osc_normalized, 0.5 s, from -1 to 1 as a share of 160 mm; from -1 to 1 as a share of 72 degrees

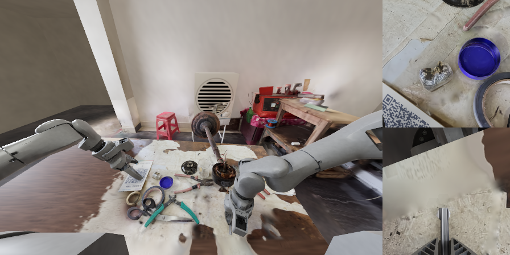R 103 -161 36, -1 0 -100, 35 94 -1, 8. L 300 327 153, 24 -35 -91, -83 -55 0, 119. Base. Camera -109 27 667, 87 0 -50, 0 -100 0

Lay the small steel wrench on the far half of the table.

[0.550, 0.432, 0.235, 0.049, -0.044, -0.083, 0.94, 0.000, 0.000, 0.000, 0.000, 0.000, 0.000, -0.98, 0.000, 0.000, 0.000]
